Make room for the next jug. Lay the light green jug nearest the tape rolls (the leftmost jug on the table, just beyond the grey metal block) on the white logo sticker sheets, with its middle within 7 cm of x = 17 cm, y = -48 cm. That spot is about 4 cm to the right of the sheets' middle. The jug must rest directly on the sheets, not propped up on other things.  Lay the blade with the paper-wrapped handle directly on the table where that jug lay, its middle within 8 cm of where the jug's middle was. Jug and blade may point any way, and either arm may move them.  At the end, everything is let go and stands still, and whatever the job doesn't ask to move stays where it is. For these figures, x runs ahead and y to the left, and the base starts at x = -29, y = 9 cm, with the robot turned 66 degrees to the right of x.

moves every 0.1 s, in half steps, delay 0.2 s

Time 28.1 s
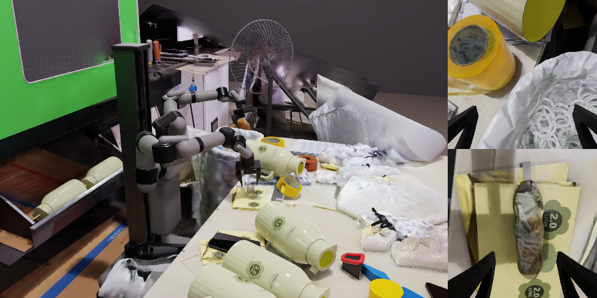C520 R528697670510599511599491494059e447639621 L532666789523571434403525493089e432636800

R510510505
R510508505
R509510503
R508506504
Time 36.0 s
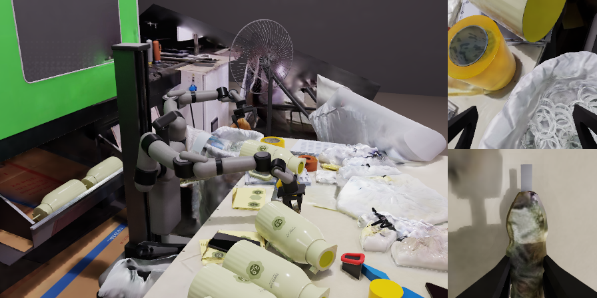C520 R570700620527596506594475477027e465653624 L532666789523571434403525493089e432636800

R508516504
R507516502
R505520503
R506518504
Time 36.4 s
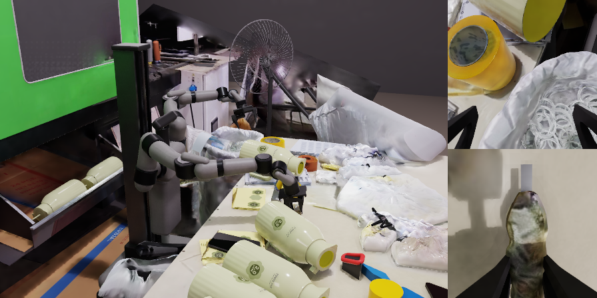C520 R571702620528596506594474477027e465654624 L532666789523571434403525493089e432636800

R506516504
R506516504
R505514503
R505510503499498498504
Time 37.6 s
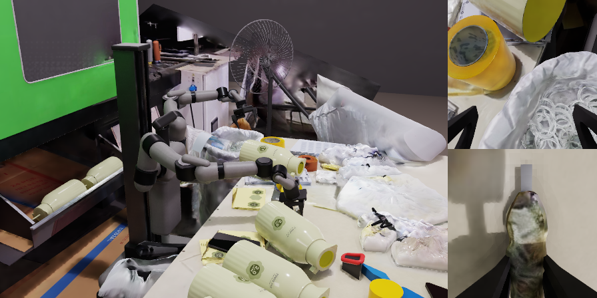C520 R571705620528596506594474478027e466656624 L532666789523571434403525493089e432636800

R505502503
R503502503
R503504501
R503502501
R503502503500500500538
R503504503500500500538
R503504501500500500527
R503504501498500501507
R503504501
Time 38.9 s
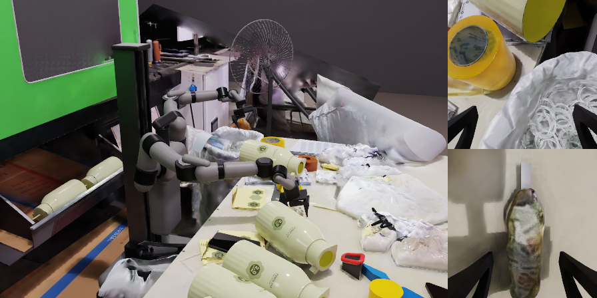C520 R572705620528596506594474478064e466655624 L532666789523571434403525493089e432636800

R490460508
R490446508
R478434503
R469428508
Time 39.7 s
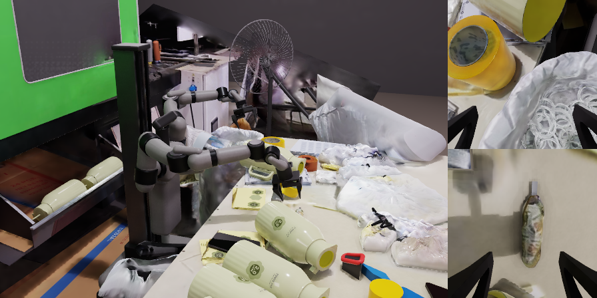C520 R558684627528596507594474480064e455644622 L532666789523571434403525493089e432636800

R472484499
R489500499
R499506498
R500506500
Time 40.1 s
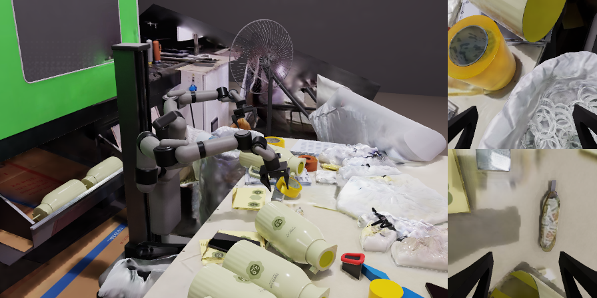C520 R553679627529596506594473479064e448640620 L532666789523571434403525493089e432636800

R501506502
R501506502
R501506502
R500506500
R500506500
R500504500
R501504502
R501504502
R500504500
hold
R500504500
hold
R500504500
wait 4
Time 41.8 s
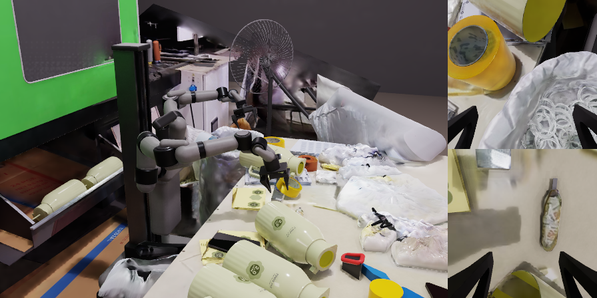C520 R553680627528596505594474478064e448640620 L532666789523571434403525493089e432636800

hold
hold
hold
hold
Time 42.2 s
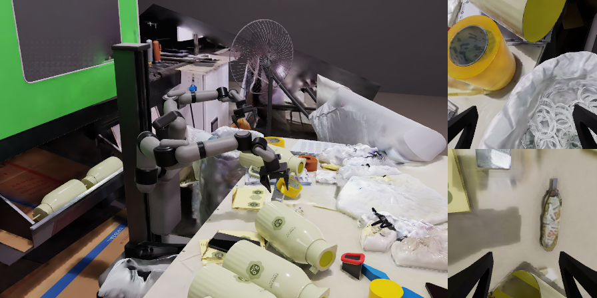C520 R553680627528596505594474478064e448641620 L532666789523571434403525493089e432636800

hold
hold
hold
hold
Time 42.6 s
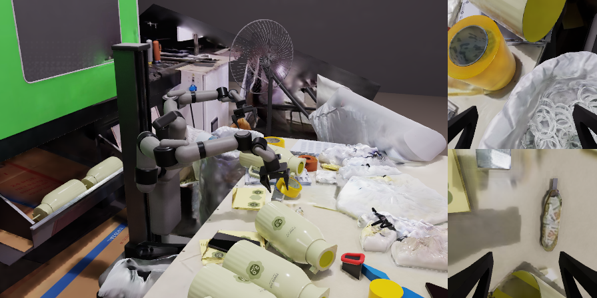C520 R553680627528596505594474478064e448641620 L532666789523571434403525493089e432636800

hold
hold
hold
hold
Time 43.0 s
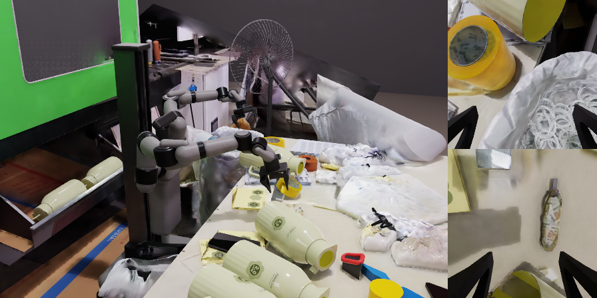C520 R553680627528596505594474478064e448641620 L532666789523571434403525493089e432636800

done
